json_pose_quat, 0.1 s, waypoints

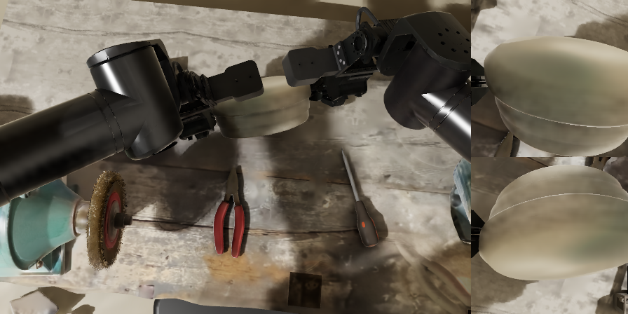R 583 -135 108, 6 30 -95, 97 22 13, 0. L 534 66 105, 19 -22 -96, -96 -26 -13, 0. Camera 232 20 883, 29 -1 -96, -2 -100 0
{"right": {"position": [0.583, -0.135, 0.108], "rotation": [0.070, -0.611, -0.776, -0.136], "gripper": 0.000}, "left": {"position": [0.534, 0.066, 0.105], "rotation": [0.030, 0.780, -0.609, 0.142], "gripper": 0.000}}

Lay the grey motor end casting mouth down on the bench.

{"right": {"position": [0.576, -0.124, 0.112], "rotation": [0.068, -0.600, -0.783, -0.153]}, "left": {"position": [0.531, 0.053, 0.113], "rotation": [0.025, 0.771, -0.616, 0.163]}}
